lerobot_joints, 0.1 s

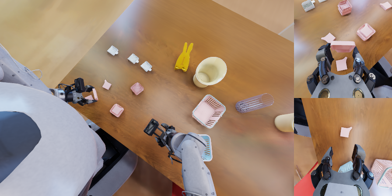R joints -25 -23 2 -111 -49 -46 35, 289 -185 101, -8 41 -91, 98 20 0, 65. L joints 73 -18 12 -118 31 41 37, 160 216 69, 73 -37 -57, -44 -90 1, 62. Camera 223 -144 847, 18 18 -97, 73 -68 1
{"right_j1.pos": -25.4, "right_j2.pos": -23.4, "right_j3.pos": 2.2, "right_j4.pos": -111.1, "right_j5.pos": -48.9, "right_j6.pos": -46.5, "right_j7.pos": 35.1, "right_grip.pos": 54, "left_j1.pos": 72.8, "left_j2.pos": -18.0, "left_j3.pos": 11.8, "left_j4.pos": -118.4, "left_j5.pos": 31.5, "left_j6.pos": 41.5, "left_j7.pos": 37.1, "left_grip.pos": 51}

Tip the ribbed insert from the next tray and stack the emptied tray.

{"right_j1.pos": -25.4, "right_j2.pos": -23.4, "right_j3.pos": 2.2, "right_j4.pos": -111.1, "right_j5.pos": -48.9, "right_j6.pos": -46.5, "right_j7.pos": 35.1, "right_grip.pos": 54, "left_j1.pos": 64.1, "left_j2.pos": -16.8, "left_j3.pos": 12.6, "left_j4.pos": -126.2, "left_j5.pos": 39.2, "left_j6.pos": 44.6, "left_j7.pos": 15.2, "left_grip.pos": 40}
